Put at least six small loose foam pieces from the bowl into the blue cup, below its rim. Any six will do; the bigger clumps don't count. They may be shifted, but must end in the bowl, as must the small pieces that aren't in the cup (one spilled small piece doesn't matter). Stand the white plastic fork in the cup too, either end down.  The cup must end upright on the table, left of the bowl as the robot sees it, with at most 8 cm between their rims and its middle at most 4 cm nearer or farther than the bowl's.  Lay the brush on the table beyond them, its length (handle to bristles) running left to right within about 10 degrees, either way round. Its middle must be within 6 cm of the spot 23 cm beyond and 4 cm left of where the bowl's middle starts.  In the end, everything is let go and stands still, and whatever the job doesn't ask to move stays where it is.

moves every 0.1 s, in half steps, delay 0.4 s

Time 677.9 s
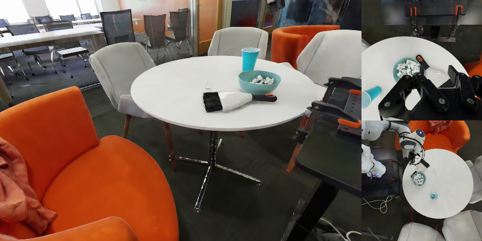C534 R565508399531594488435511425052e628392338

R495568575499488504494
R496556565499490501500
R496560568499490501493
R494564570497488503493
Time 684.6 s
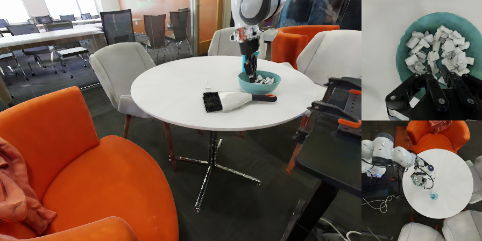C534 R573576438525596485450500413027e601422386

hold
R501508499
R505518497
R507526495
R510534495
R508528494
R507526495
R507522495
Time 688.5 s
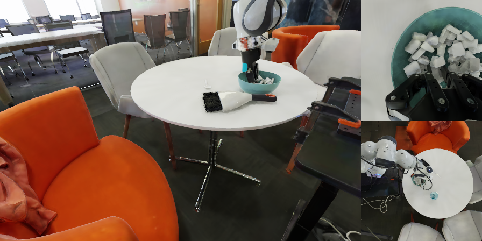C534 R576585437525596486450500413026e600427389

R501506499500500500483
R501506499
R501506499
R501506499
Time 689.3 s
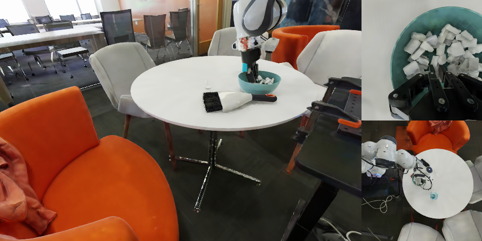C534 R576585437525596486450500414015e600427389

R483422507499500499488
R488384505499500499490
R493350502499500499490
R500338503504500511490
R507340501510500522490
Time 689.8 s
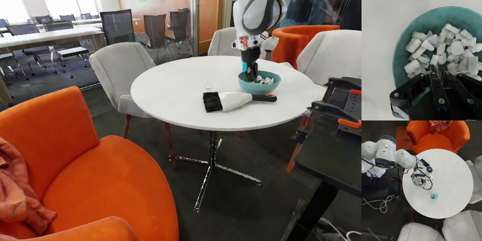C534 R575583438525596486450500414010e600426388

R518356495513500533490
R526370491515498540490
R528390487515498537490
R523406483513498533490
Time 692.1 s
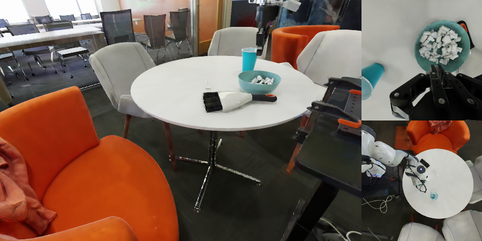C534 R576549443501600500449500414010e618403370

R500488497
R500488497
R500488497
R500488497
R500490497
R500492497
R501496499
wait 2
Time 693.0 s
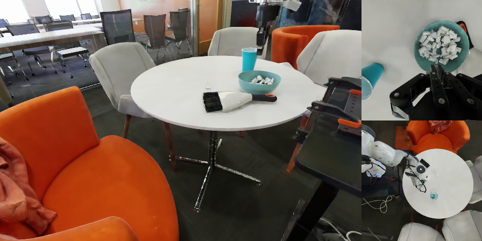C534 R576549443500600500449500414010e618403370

hold
R504500525497500497491
R510498552
R515496580495500493491
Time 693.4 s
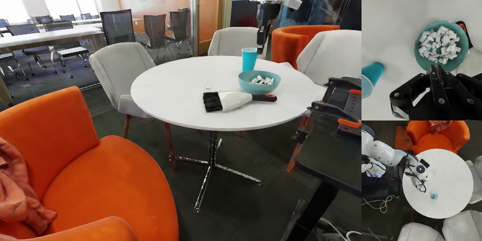C534 R576548443500600500449500414010e619402369

R516498600492502491491
R517506611491502489491
R511514590492500491491
R513520591494500489491
R513520594494500489491
R516516605493500486491
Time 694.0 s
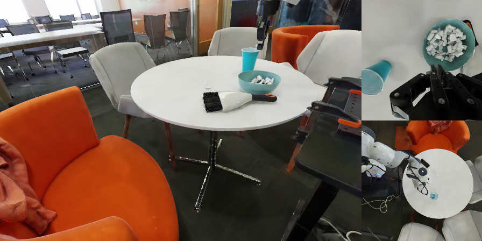C534 R579544451501600499448500414010e619403371

R515516588495500488491
R519516594495500488491
R520516598493500486491
R524514609493500483491
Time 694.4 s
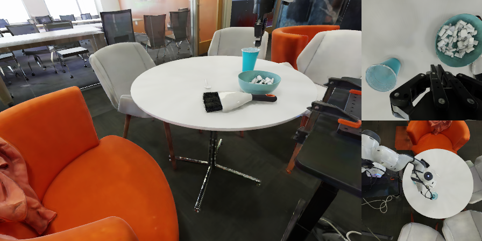C534 R580544462503600497448499415010e618407378

R520516592495500485491
R522520596495500485491
R522522599495500485491
R525522610495500482491
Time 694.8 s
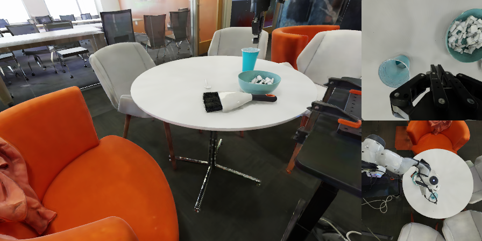C534 R582543473505600495446498416010e617413384

R523522589498498485491
R521546582498498485491
R519566573498498485491
R515562559496498486491
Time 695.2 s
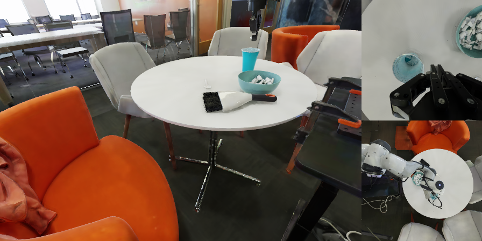C534 R584542484507599492445497416010e616419390

R514570547498498487491
R514570536499498489491
R513566528499498489491
R511558523501498487491
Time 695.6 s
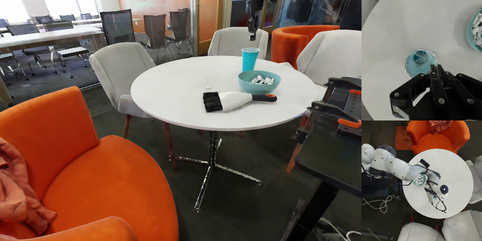C534 R586545494509599491445497416010e615427396

R510552522502498489491
R510546522502496489491
R510542522504498490491
R511540523504498490491
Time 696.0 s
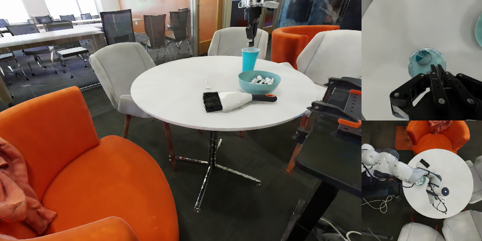C534 R586553496510599489445496417010e614434401

R511540523504498490491
R511540523504498490491
R510538522506496490491
R510534522506496490491
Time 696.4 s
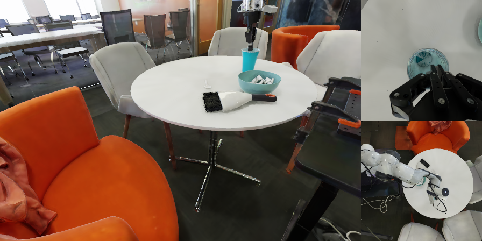C534 R586557496510599488445496417010e614438402

R510528519504496490491
R511524518504498490515
R511520518504498490515
R511520518504498490515
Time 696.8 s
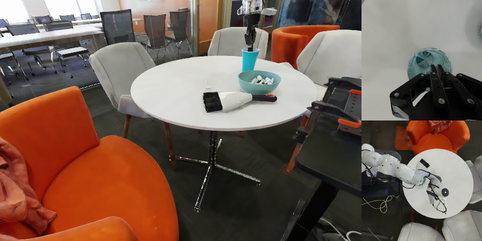C534 R586559497510599488445496417010e613439403

R511520518504498490507
R510522516504498490500
R511522515504498490500
R511522515504498490500
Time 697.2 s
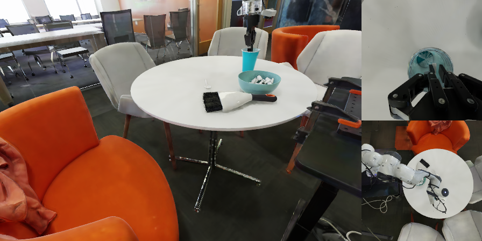C534 R586560497510599489445496417021e613440403

R511522515504498490500
R511522515504498490500
R511522515504498490500
R508520515504498490500
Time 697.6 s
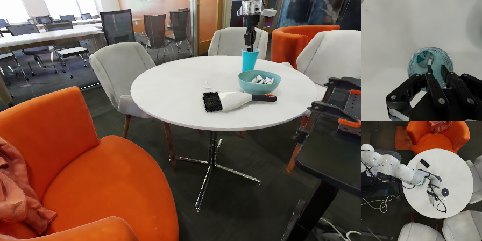C534 R586560497510599489445496417025e613440403

R505514512504500493500
R499508510
R498500506
R499498504
R497496503
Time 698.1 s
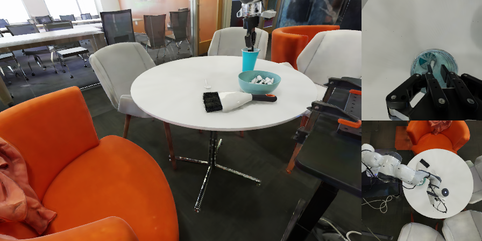C534 R588562498513599489446498416025e613442404

hold
hold
hold
hold
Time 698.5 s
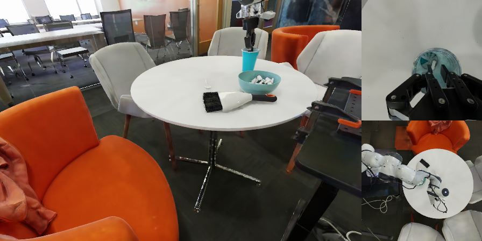C534 R587563499513599490447498415025e613443404

hold
hold
hold
hold
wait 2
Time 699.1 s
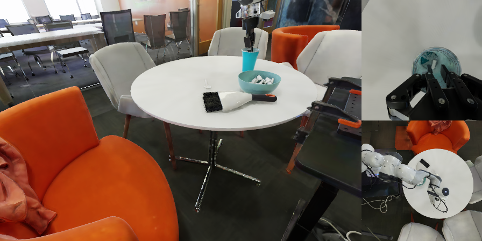C534 R587563499514599491446500416025e612443404

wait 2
R501476499
R501450499
R497416482497502497500
R496386459494502498500
R490402427493504496500
R485432399494504495500
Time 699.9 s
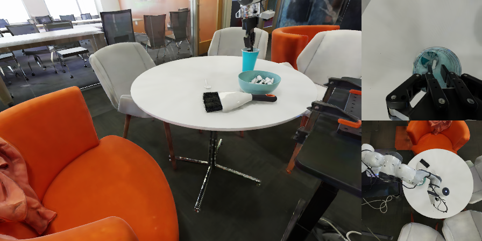C534 R587562500515599491446501416025e612442404

R487464376491504495500
R487490366491504495500
R489500367496504496500
R491504372
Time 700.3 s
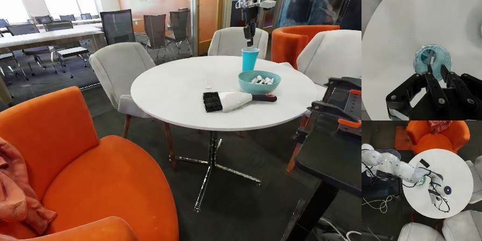C534 R586552500515598491445501417025e612438401

R492506373499502499500
R492508373
R491510377499502499500
R490510379
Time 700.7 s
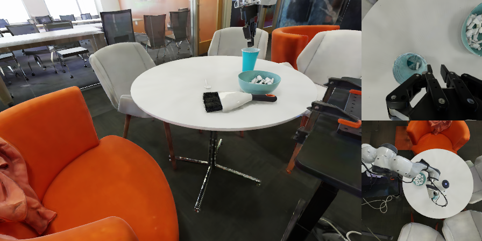C534 R581550485518598488443500418025e610428395

R488512377
R487512379500502500500
R488516380
R490520384499502499500
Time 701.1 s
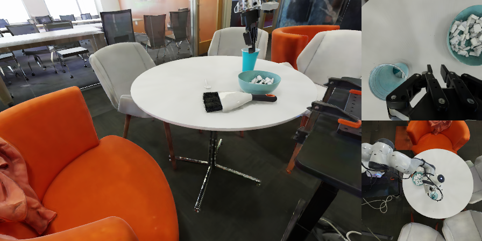C534 R579554470519597486442500419025e609422390

R490522390
R493534406
R495538424
R500540439
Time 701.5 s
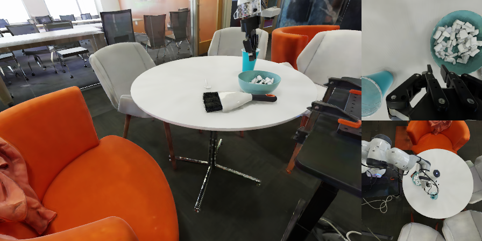C534 R576559456520597486441500419025e607418386

R500538452
R499534462499502501500
R500530470
R497526476
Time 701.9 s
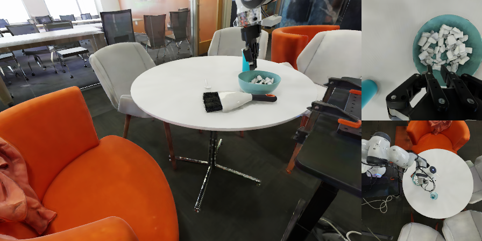C534 R574565445521597485441500420025e605418384

R497522479
R497520482
R496520483
R496520483
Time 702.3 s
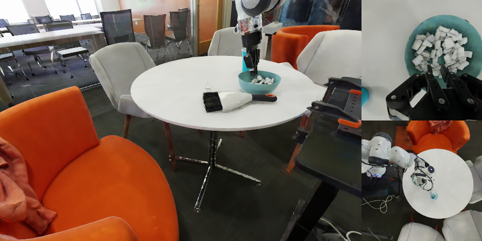C534 R574571441521596484440500420025e604419385

R496518483
R496512486
R496506486
R496500489
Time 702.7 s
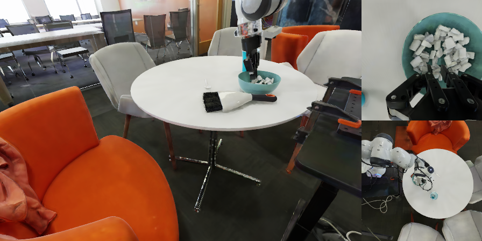C534 R574574440521596484440500420025e604421386

R496498489
R496498489
R496498489
R496498489
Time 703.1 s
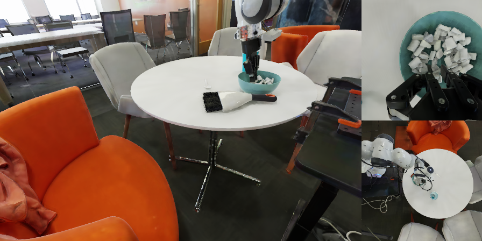C534 R574576439521596484440500420025e603422387

R496498489
R498498490
R499498492
R502498491
R502498494
R502498494
R502496494
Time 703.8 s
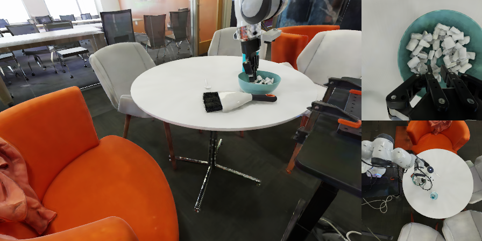C534 R573576439521597484440500420025e603422387

R502496494
R502496494
R504496496
R504496496
R504496496
R504496496
R505504494
R504510493
R504508496
R503506497
R501504501
hold
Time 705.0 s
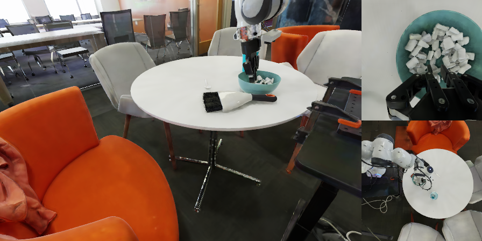C534 R573577438521597484440500420025e603422387

R503514500
R505524497
R508532497
R508536497
R508534499
R509530502
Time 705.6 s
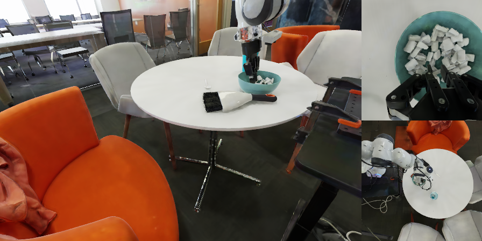C534 R574577438520597485440500420025e603422387

R509528505
R509528505
R509524505
R506522505506500508500
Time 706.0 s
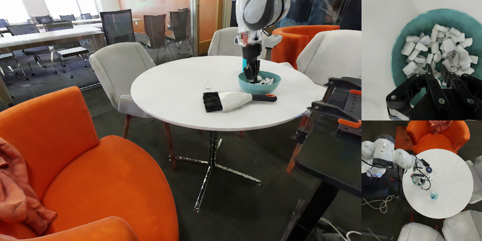C534 R574581436520597484440500420025e602424388

R503518508512500516500
R506514505515500519500
R507512504514500520500
R509510502511500515500
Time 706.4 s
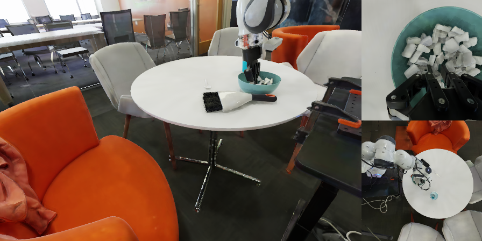C534 R574583436520597485440500420025e602425389

R509508502505498510500
R510508504
R510508504
R510508504
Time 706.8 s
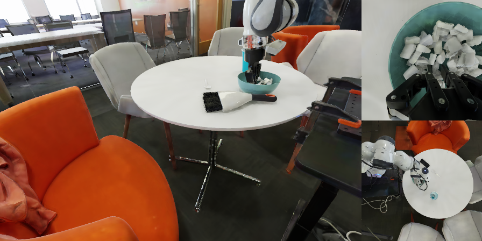C534 R574585437511599492439500421025e603424389

R510508504
R510508504
R510508504
R509506502
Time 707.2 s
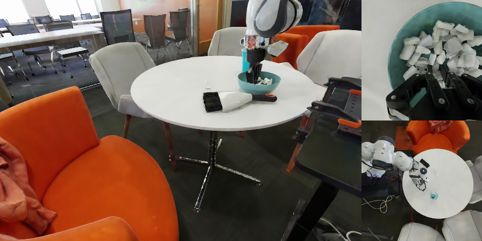C534 R574585437509599494439500421025e604424389

R509508502
R507508501
R507508501
R507508501
R507508501
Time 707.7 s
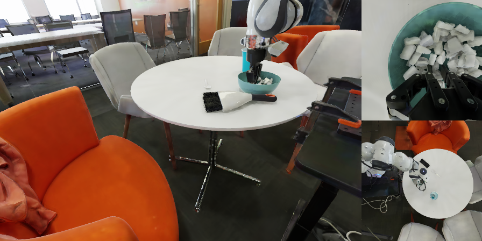C534 R574585437508599494439500420025e605424390

R507508501
R506508500
R506506500
R504506498
R503506497
R503506497
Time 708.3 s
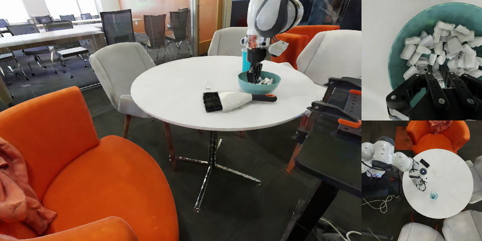C534 R574585437508600494440500420025e605424390

R503506497
R503506497
R501506499
R501506499
R501506499
R501506499
R501506499
R501506499
R501506499
R501508499
R501508499499502499476
R501506499499502499476
R501506499499502499478
R499502501500500500487
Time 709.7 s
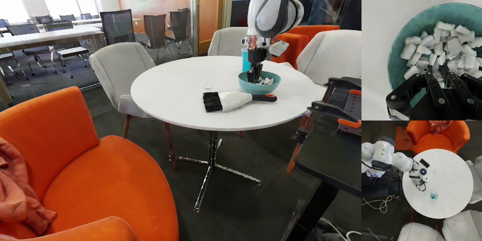C534 R575585437508599494440500420025e605424390

R497502500500500500489
R497502500500500500489
R497502500500500500489
hold
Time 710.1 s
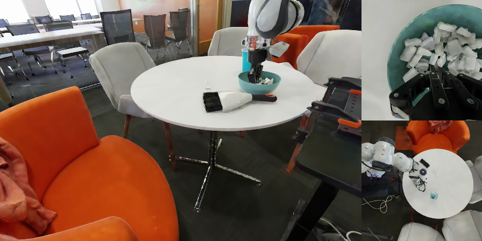C534 R575586437508599493440500420012e605424390

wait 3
R492482503
R488462508
R485436508
R482410511
R485370511
R489338509
R501318511504502504490
R504352501503502505490
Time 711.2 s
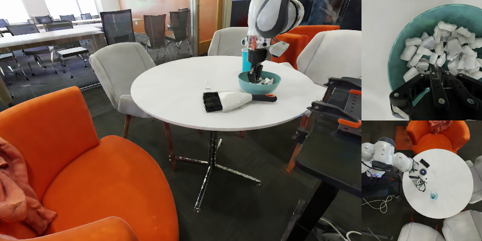C534 R575585437508599494440500420011e606423389

R513354498506502511490
R514376493505502512490
R514384496507502514490
R508410491505502510490
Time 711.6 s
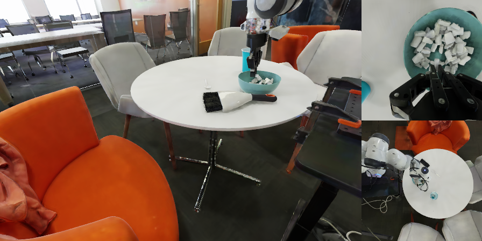C534 R573569442507600495440501420011e610415383

R502434486502502507490
R495454482
R490466481
R489470485
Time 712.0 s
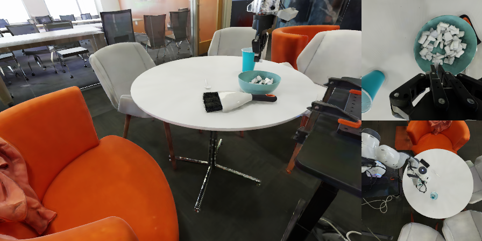C534 R576555445502600499440501420011e617407376

R491468486
R491468489
R491468489
R491468489
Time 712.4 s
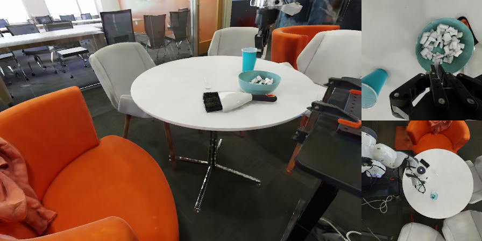C534 R577552444501600500440501420011e618404373

R490468491
R490468491
R492468491
R494472489
R496476489
R496476489
R495478490
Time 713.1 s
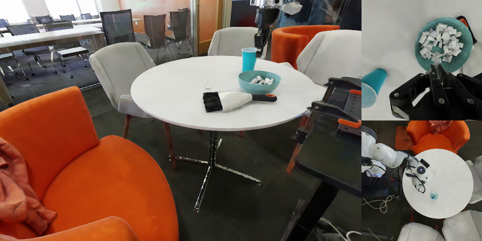C534 R576551444500600500440500420011e619404373

R495476490
R495476490
R495476490
R495476490
R495476490
R497478492
R498484493
R501492496
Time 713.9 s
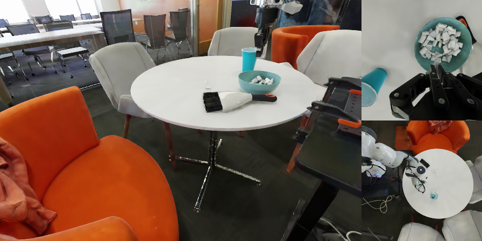C534 R576551444500600500440500420011e619404372

hold
R500504500
R499506501
R497506503
